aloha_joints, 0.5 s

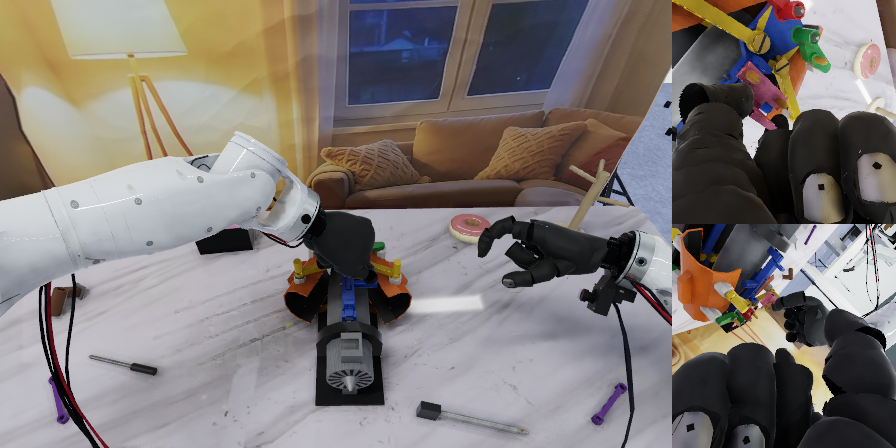R joints -62 -28 50 -75 31 -50 37, 446 -237 265, -33 85 -40, -94 -33 8, 41, tips -62 -105 192, -51 -158 205, -50 -116 104, -25 -109 113, -14 -106 108. L joints 11 -64 4 -75 83 -44 20, 506 -26 202, 26 0 -97, 1 -100 1, 23, tips -19 120 208, -7 141 205, -23 116 122, -2 109 119, 11 106 111. Camera 88 -19 703, 71 2 -70, 1 -100 -2
[0.188, -1.111, 0.078, -1.310, 1.448, -0.761, 0.353, 0.24, -0.019, 0.120, 0.208, -0.007, 0.141, 0.205, -0.023, 0.116, 0.122, -0.002, 0.109, 0.119, 0.011, 0.106, 0.111, -1.087, -0.492, 0.870, -1.306, 0.546, -0.875, 0.641, 0.44, -0.062, -0.105, 0.192, -0.051, -0.158, 0.205, -0.050, -0.116, 0.104, -0.025, -0.109, 0.113, -0.014, -0.106, 0.108]

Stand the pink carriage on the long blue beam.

[0.169, -1.122, 0.144, -1.296, 1.427, -0.714, 0.371, 0.00, -0.019, 0.120, 0.208, -0.007, 0.141, 0.205, -0.023, 0.116, 0.122, -0.002, 0.109, 0.119, 0.011, 0.106, 0.111, -1.122, -0.514, 0.935, -1.305, 0.536, -0.862, 0.674, 0.47, -0.062, -0.105, 0.192, -0.051, -0.157, 0.204, -0.050, -0.116, 0.104, -0.025, -0.109, 0.113, -0.014, -0.106, 0.108]
